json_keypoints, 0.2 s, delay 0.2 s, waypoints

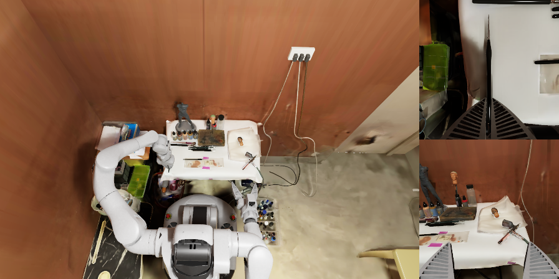R 355 -247 154, 93 3 -38, 1 -100 -5, 119. L 507 211 26, 5 0 -100, -2 -100 0, 4. Camera -115 -44 1391, 52 0 -85, 2 -100 2
{"right": {"points": [243.7, -250.2, 199.1, 354.1, -177.8, 157.2, 355.3, -316.2, 150.3]}, "left": {"points": [501.5, 210.4, 146.3, 506.9, 198.6, 26.4, 507.3, 222.7, 26.5]}}

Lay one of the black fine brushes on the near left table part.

{"right": {"points": [243.7, -250.2, 199.1, 354.1, -177.8, 157.2, 355.3, -316.1, 150.3]}, "left": {"points": [502.7, 211.8, 141.0, 508.9, 202.1, 21.1, 509.0, 222.1, 21.2]}}
